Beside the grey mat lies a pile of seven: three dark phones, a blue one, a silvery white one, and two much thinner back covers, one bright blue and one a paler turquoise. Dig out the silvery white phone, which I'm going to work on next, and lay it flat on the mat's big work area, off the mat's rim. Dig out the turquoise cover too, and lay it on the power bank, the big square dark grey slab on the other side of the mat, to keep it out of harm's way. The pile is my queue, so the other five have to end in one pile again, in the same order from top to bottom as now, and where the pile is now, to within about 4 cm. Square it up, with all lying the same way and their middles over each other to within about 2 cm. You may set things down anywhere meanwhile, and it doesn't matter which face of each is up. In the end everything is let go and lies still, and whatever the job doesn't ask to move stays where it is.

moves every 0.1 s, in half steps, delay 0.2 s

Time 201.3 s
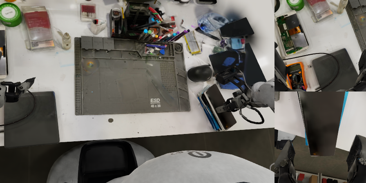C570 R644695290499600501588500548093e680612223 L462662298517561577598500478120e475646178

R504514499
R502512499
R503514501
R501514502
R501512502e500496511
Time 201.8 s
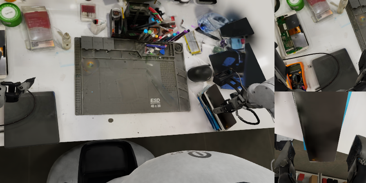C570 R644701289499600500588501547093e680612224 L462662298517561577598500478120e475646178

R501512502e502492512
R503508501
R500508500
R501506502499500498460
R501504502499500498460
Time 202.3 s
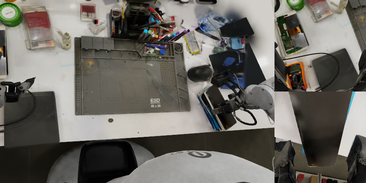C570 R644703289499600500588501548093e680612225 L462662298517561577598500478120e475646178

R500500504502500499466
R501500502502498499482
R501500502502498499482
R501500502500500500482
hold
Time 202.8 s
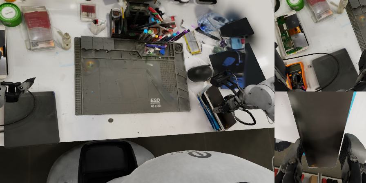C570 R644704289500600500588500548064e680613225 L462662298517561577598500478120e475646178

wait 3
R494470502
R489442504
R464450513
R441472520
R423484523
R449488517e488516530
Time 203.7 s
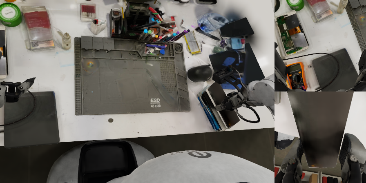C570 R640696290501600499588500547064e680612227 L462662298517561577598500478120e475646178

R449494517e487510535
R442496517
R425498522
R446498516
R449496517e485498546
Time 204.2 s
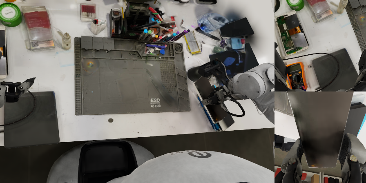C570 R625695294500600500588500547064e674621235 L462662298517561577598500478120e475646178

R441498520e480492559
R427496521
R449496517
R448498515
R441500518e468494557
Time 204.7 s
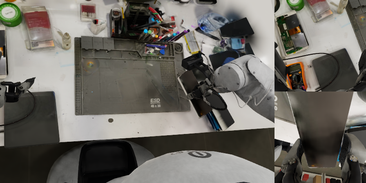C570 R610694299500600500588500547064e668624247 L462662298517561577598500478120e475646178

R427498521
R451496517
R450504515
R442510517e458494548
R428510519e450494553
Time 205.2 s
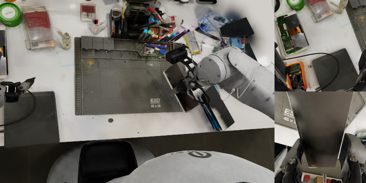C570 R596694303499600500588500547064e659624258 L462662298517561577598500478120e475646178

R454504513
R459522509
R455540511
R462536506e466494528
R479538501e479488523
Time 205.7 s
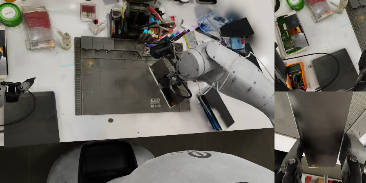C570 R582700308499600501588500548064e649625267 L462662298517561577598500478120e475646178

R491536505
R489538500
R490530495
R493526494e491494510
R496522495e493490511
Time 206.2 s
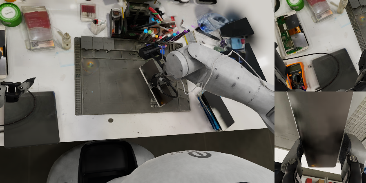C570 R578708309500600501588500548064e644625270 L462662298517561577598500478120e475646178

R502516499
R499512498
R498512494
R497514493
R498514494e494494507
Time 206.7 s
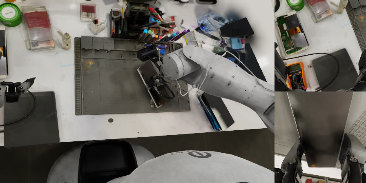C570 R578712310500600501588500548064e642625272 L462662298517561577598500478120e475646178

R498514494e495492508
R499506498
R499502498499500498529
R497500497500500500529
R499500496498500501522
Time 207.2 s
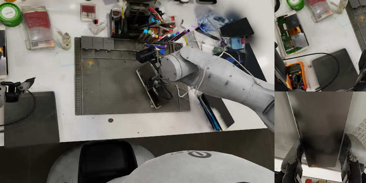C570 R578715309500600501588500548070e641625272 L462662298517561577598500478120e475646178

R501500497498500501505
hold
hold
hold
hold
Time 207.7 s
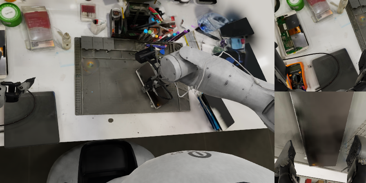C570 R577715309500600500588500548091e642624273 L462662298517561577598500478120e475646178

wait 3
R500474500
R502450499
R513420501
R529404498
R556414496
R577432490
